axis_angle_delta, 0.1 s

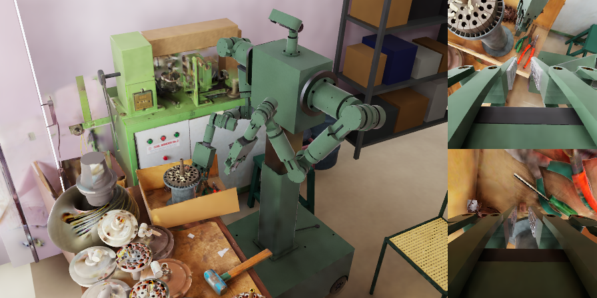R 399 -139 29, 36 10 -93, -26 97 0, 22. L 335 49 225, 8 -41 -91, -98 -17 0, 25. Camera 1213 1297 1374, -46 -68 -56, -83 56 0

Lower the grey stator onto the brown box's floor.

right position: -0.4 -0.1 1.1; rotation: -0.45 -0.81 0.37 0.1; gripper: 2.4
left position: 0.0 0.0 0.0; rotation: 0.95 0.23 -0.19 0.1; gripper: 2.7
